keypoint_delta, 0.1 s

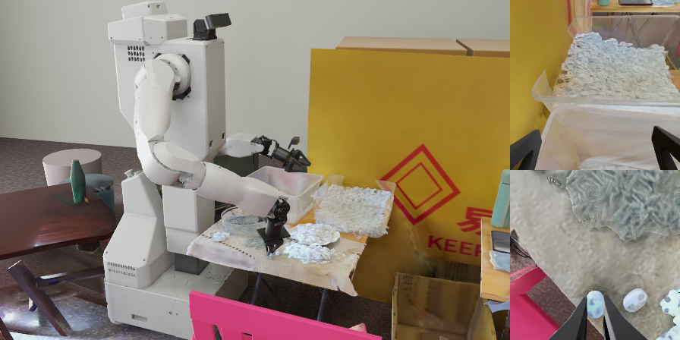R 53 881 1562, -13 96 23, 90 1 44, 13. L 221 721 2016, 88 37 -30, -33 1 -95, 89. Camera 902, 0 34 94, 100 0 0

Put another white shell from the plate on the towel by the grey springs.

R500502502506501503496500498
